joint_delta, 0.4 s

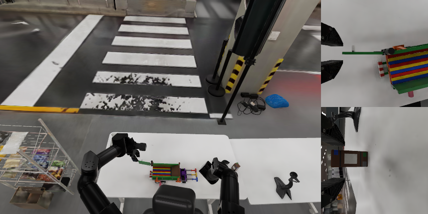R joints -79 -22 162 -68 -20 60 26, 477 -569 76, 29 -82 -50, 94 34 0, 62. L joints -85 45 -104 -79 20 16 -61, 513 210 167, -4 -25 -97, -98 21 -1, 27. Camera -95 78 1398, 69 -4 -72, -2 -100 3

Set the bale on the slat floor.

R501501500498499501503501 L500500500500500500500501
